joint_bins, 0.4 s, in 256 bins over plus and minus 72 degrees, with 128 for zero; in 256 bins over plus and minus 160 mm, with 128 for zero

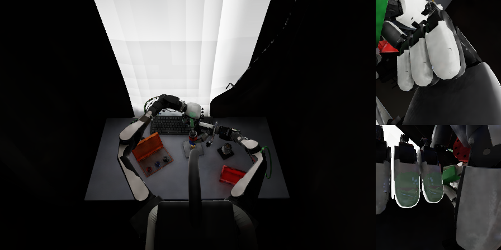R joints -45 -89 115 -45 65 46, 417 -5 126, -66 72 19, -74 -67 -1, 22, tips 38 93 75, 40 49 83, 18 74 8, 34 71 -5, 48 69 -18. L joints 3 -89 106 -68 64 152, 487 5 201, -41 -7 -91, 7 -100 4, 17, tips 30 -90 87, 32 -50 93, 16 -73 20, 28 -76 2, 48 -71 -4. Camera -169 15 1170, 55 1 -83, 2 -100 0

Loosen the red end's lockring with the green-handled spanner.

128 129 126 128 126 127 19 128 128 128 128 128 128 128 128 128 128 128 128 128 128 128 128 125 132 128 132 129 0 128 128 128 128 128 128 128 128 128 128 128 128 128 128 128
